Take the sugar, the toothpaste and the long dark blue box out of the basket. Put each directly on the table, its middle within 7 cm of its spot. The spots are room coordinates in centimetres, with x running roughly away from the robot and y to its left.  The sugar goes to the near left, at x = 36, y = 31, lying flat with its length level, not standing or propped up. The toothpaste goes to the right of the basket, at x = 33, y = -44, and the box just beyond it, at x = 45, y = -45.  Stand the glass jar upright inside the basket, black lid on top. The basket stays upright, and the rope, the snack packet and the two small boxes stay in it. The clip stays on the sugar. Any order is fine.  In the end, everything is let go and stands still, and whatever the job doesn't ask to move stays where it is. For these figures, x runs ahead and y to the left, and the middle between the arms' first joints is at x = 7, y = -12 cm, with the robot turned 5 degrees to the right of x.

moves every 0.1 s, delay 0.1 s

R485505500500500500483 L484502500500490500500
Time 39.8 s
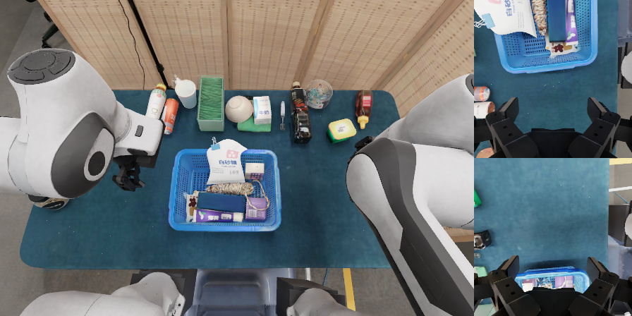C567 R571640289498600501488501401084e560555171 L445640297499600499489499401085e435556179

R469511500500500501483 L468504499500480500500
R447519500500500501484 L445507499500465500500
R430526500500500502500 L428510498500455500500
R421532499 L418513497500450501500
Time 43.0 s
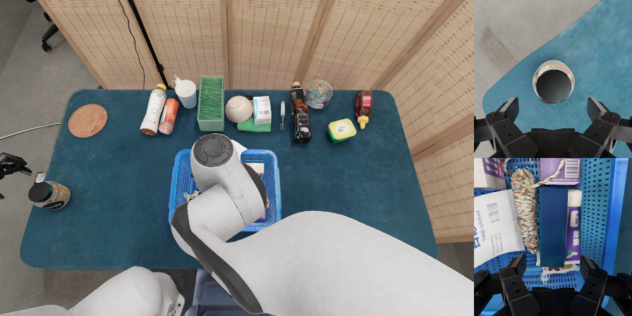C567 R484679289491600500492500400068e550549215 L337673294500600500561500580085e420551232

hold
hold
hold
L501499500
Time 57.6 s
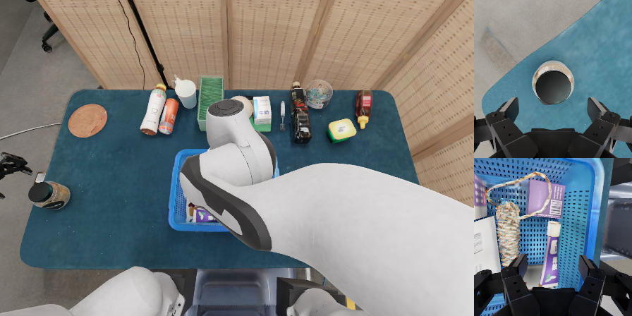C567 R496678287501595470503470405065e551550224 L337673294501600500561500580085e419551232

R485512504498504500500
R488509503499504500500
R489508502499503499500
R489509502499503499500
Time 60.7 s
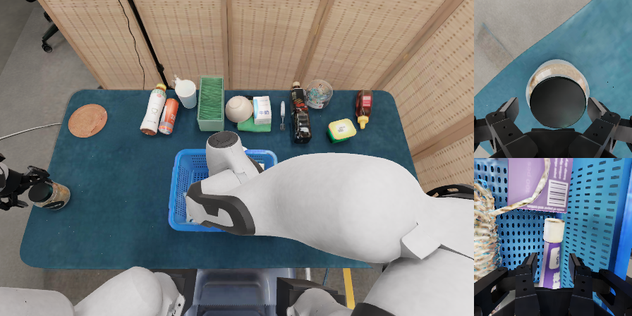C567 R494701280500595468501468405040e547556238 L338694292501600497562502578085e411557242

R496519497 L503504505503498501500
R497520497 L503503505504498501500
R497520497 L503502505503498501500
R497518498 L504503505503498501500
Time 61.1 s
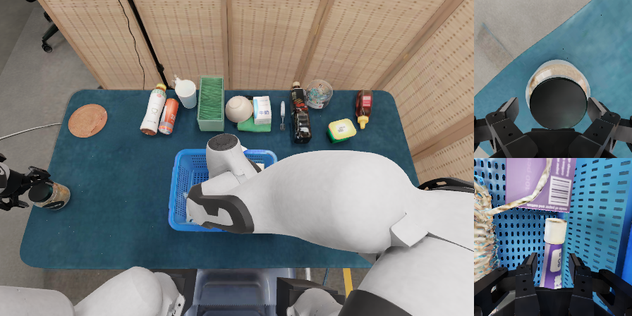C567 R494704280500595468501468405040e547557240 L338695292501600497562502579085e411557243

R497515498 L504503504
R497513498 L504502503
R497511499 L503501502
R497510499
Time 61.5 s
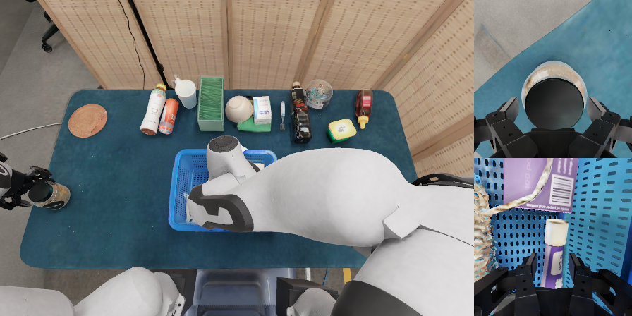C567 R494705279500595467501467405040e546558242 L338696293500600499561501579085e411557243

R497510499
R497510499
R497508499
R498505500
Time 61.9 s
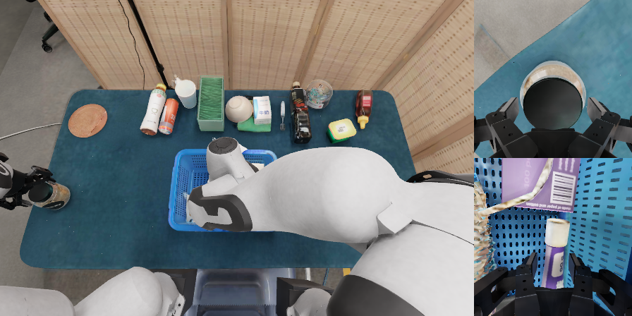C567 R493707279500595468501468405040e546558243 L339696293500600500561501579085e411557243

R498502499
hold
hold
R500498499
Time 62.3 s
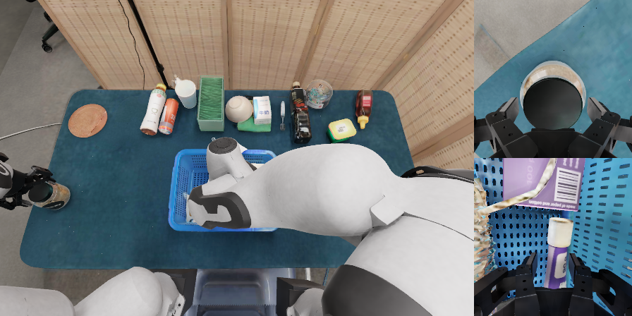C567 R493708279500594467501467406040e545559244 L339696293500600500561501579085e411557243

R500498499
R500498499
R500498499
R500498499
R500498499
R500498499
R500498499500499499460 L499499500500500500460
R500498499500499499460 L499499500500500500460
R500498499500499499461 L499499500500500500460
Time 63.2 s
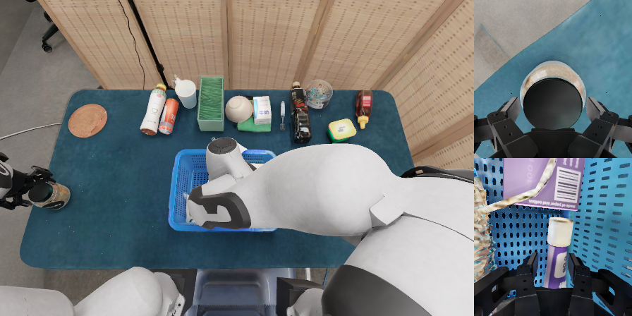C567 R493708279500594467501467406031e545559244 L339696293500600500561500580075e411557243

R501498503501500500476 L500500499500500499460
R502499505501500501478 L501502497500500499460
R502499504501500501478 L501502498500500499460
R503499504501500501478 L500502498500500499460
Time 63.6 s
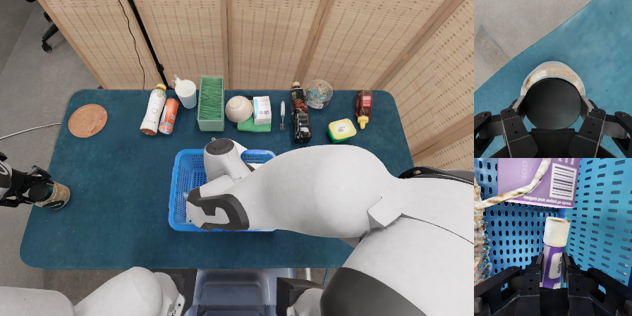C567 R492708278501594466502466406021e545559244 L338695294499600500561500580064e411557242

R503499503 L500501498
R502499503 L500501498
R501499502
hold
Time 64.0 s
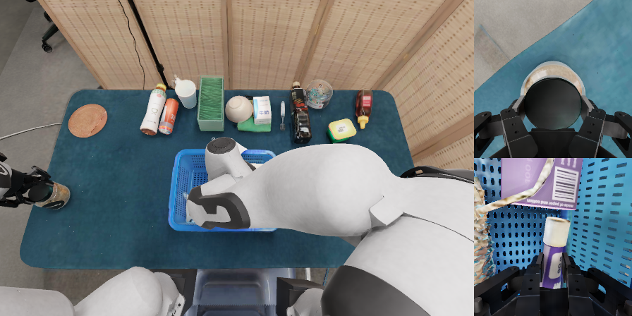C567 R493708279501594467501467406021e545559244 L338695293500600500560500580064e411557242

hold
hold
R501492501 L501490499
R501484504 L501479499
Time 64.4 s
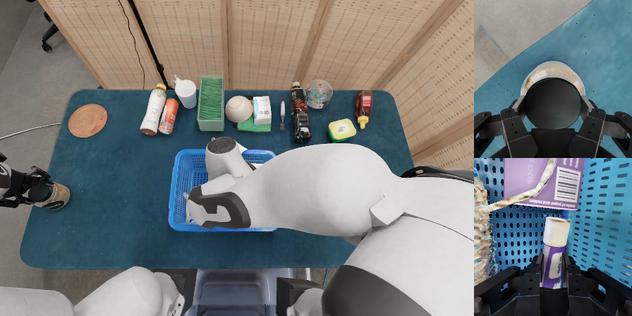C567 R493708280500594467501467406021e545559244 L338695293500600500561500580064e411556242

R501471508 L501457499
R501459511 L500435501
R501441515 L503413501
R500428518 L507399499500500503490
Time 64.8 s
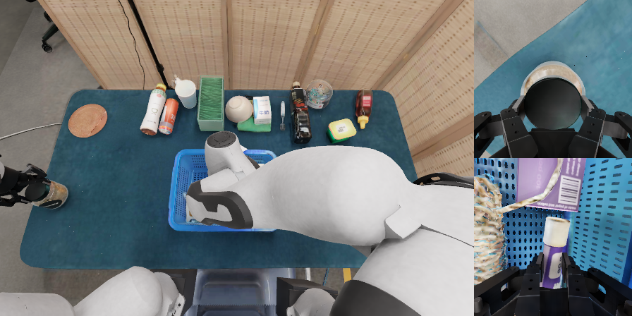C567 R493702283501595468502468405021e547557240 L339688293503600500561498579064e414554238

R512420516 L529405496500507504490
R524418513 L550417494500514504490
R546436500498502502490 L573445493500520504490
R564455489498502502490 L589469492500525504490
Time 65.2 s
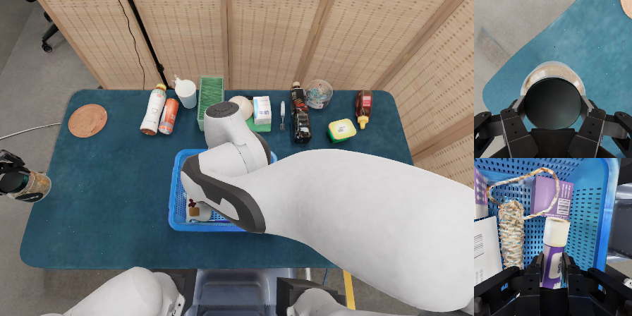C567 R496684289503595469503469405021e550552230 L343665294503600500566498575064e425549226

R577478478498502503490 L597487490500527504490
R583493469498502503490 L599495488500528503490
R583500464498502503490 L597496487501528504490
R582501463498502503490 L594494487501528504490
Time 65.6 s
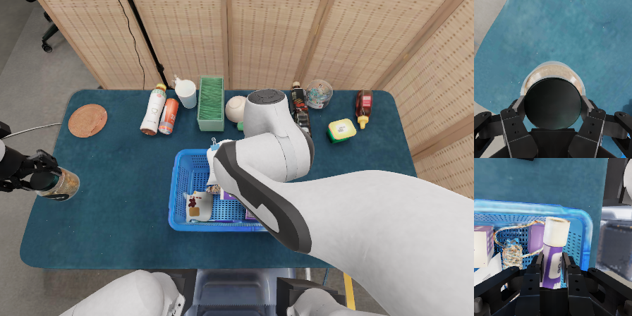C567 R522673288504595468502468405021e556548214 L374659293504600499584497554064e440548208

R581499466499502503490 L592492488502528504490
R582498468 L592491489503528504490
R584498470 L593491490504527503490
R584499470 L594492491504527502490
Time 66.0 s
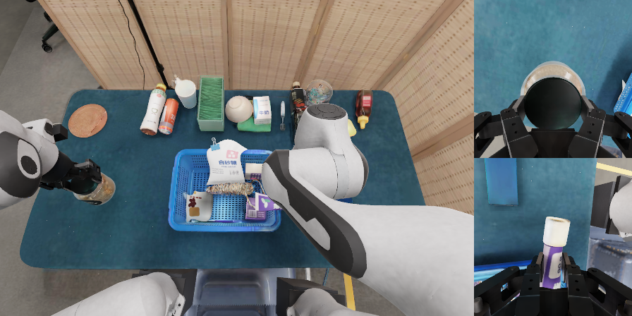C567 R547674280501594467501467406021e559548202 L401659291502600496596499527064e448551193

R582505471 L594493492504527502490
R580512472 L594493492504527501490
R566528477 L593493493504527501490
R553541483 L592494493504527500490
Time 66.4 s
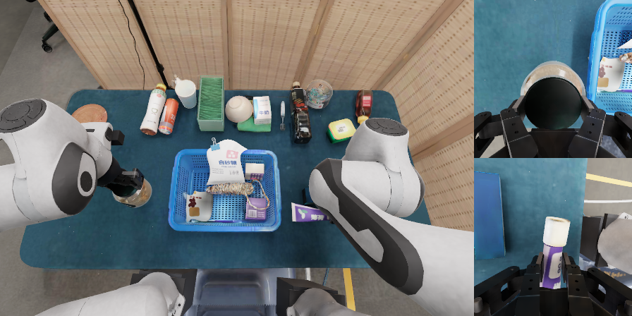C567 R574676273502594467501467406021e560548197 L429658289501600497600499500064e448556180

R532550489 L591494493504527500490
R518555495 L591495493503527500490
R508553499497500501490 L591495494503527500490
R505550501497500501490 L592493496503527500490
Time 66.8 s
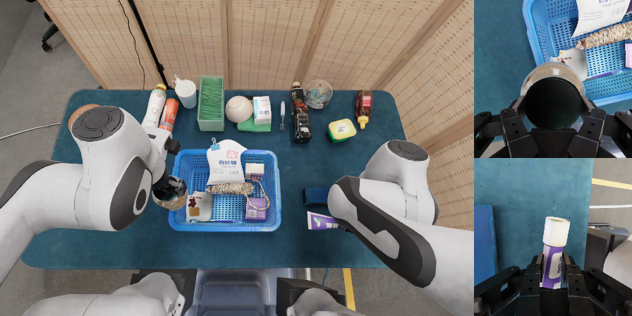C567 R585688269501595470501470405021e563548202 L457658287500600497596499472064e443558176

R505543501497500501490 L592500500503529499490
R505537501497501501490 L593509503502531499490
R505530501498502501490 L577529505501523499490
R505525502 L561547505499514499490
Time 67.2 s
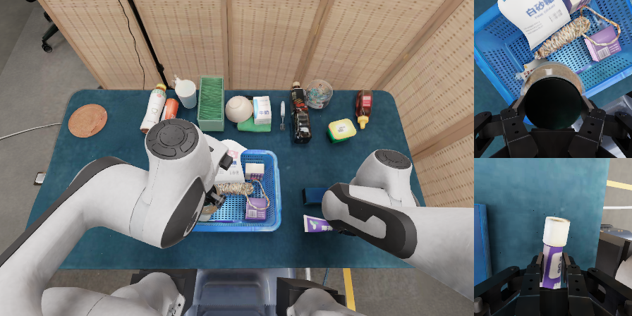C567 R585699269501595469503469405021e566548215 L482659284499600501583502445064e439556180

R505520503 L538556506498506498490
R505518503 L522558505
R504516503 L513551505
R504515503 L508544504
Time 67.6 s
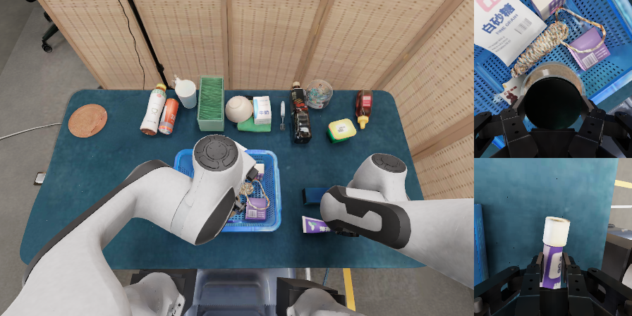C567 R585704269500595469503469405021e568549221 L492674284499600498577500437064e443550196

R504513503 L506535505502498499490
R505510503498502499490 L506529506503498499490
R505508503498502499490 L505524506503497500490
R505507503498502499490 L505521507504497500490
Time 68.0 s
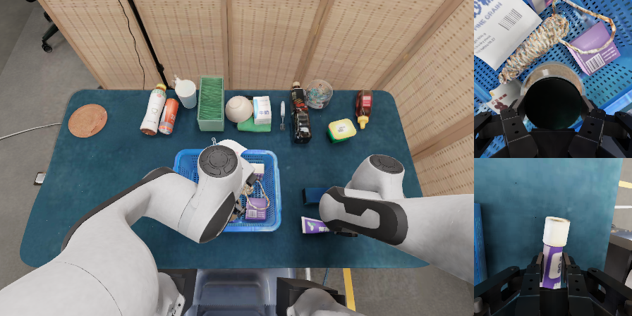C567 R585705269500595469503469405021e568549223 L493685284500600497577498436064e447548208

R504507503498503499490 L504518507504498500490
R504507502498503499490 L504516508504499500490
R504507502498503499490 L503514508503499501490
R502506501 L503512508503499501490
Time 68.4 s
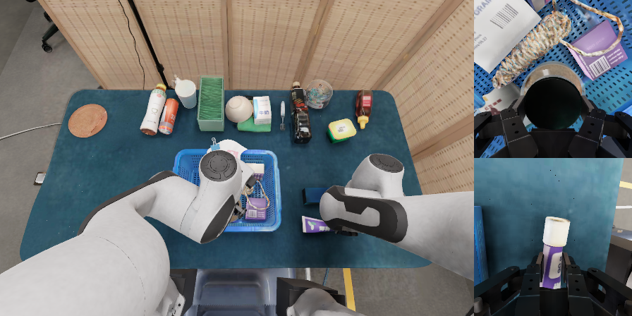C567 R586706269500595468502468405021e569550225 L493691284500600497578498437064e449548214

R501504501 L504511507503499501490
L505509507503499500490
L505506506503499500490
R499497500 L505504506503499500490
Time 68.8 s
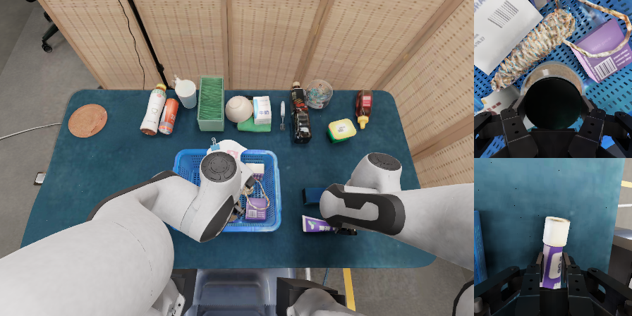C567 R586708269500594466501466406021e570551228 L493694285500600497578498437064e450548218

R499497500 L505502505503499501490
R499497500 L505501505503499501490
R499497499 L505501505503499501490
R499497499 L505501505503499500490
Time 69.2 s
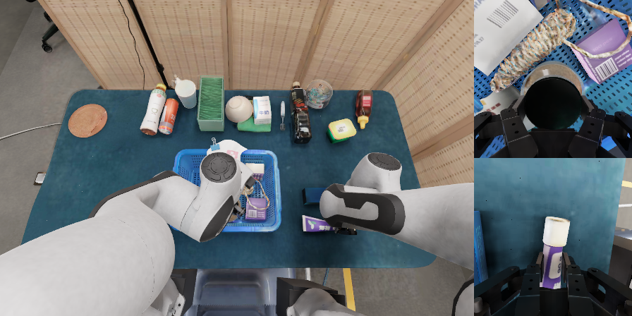C567 R586708270500594466500466406021e570551228 L493694285500600497578498437064e450548219

R499497499 L505501505
R499497499 L504501504
R499497499 L503500502
R499497499 L502500501
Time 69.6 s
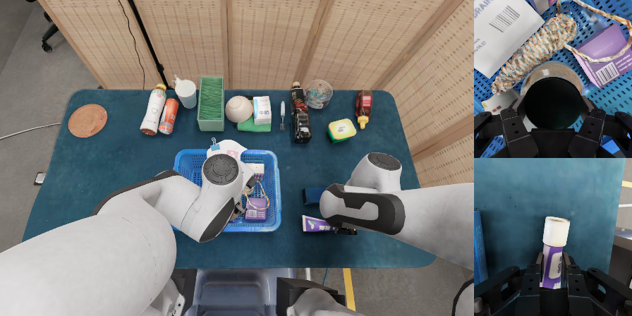C567 R586708270500594467500467406021e570551228 L494694286500600500578500438064e450548219

R499497499
R499497499
R499498498
R499499498
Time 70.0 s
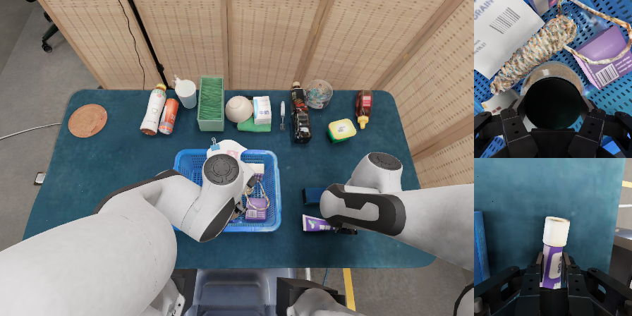C567 R586707270500594467500467406021e570550227 L494694286500600500578500438064e450548220

R499500498
hold
hold
hold
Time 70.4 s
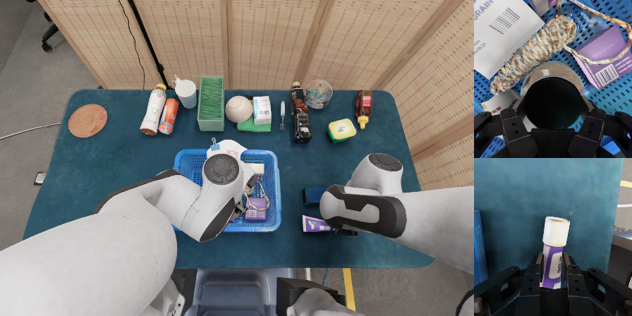C567 R586707269500594467500467406021e569550226 L494694286500600500578500438064e450548220

hold
R500500500500499500522 L500500500500500500521
R500500500500499500522 L500500500500500500521
R500500500500500500522 L499500500500500500521
R500500500500500500515 L499500500500500500515
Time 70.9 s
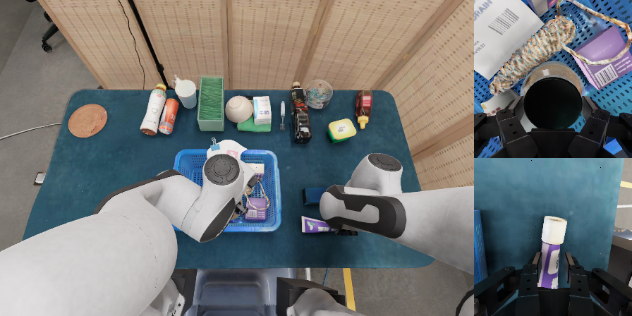C567 R586707269501594467501467406035e569550226 L494694286500600500578500438076e450548220

hold
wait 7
R500494502 L499492499
R500488504 L499484499
R500476508 L498469500
